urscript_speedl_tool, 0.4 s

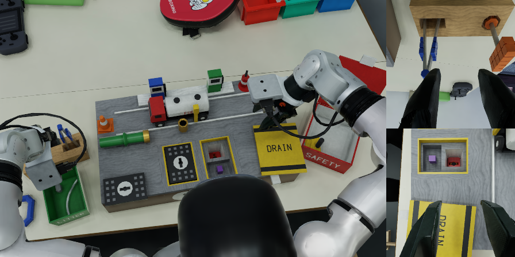R 139 663 378, -49 86 -10, -18 1 98, 39. L -318 700 341, -19 87 46, -92 0 -38, 35. Camera 849, 0 88 47, 100 0 0

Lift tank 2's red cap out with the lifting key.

speedl(in_tool([0.000, 0.000, 0.000, 0.00, 0.00, 0.00]), a=5) # right
rq_move(131) # right
speedl(in_tool([-0.007, 0.061, -0.006, 0.02, 0.02, -0.02]), a=5) # left
rq_move(143) # left
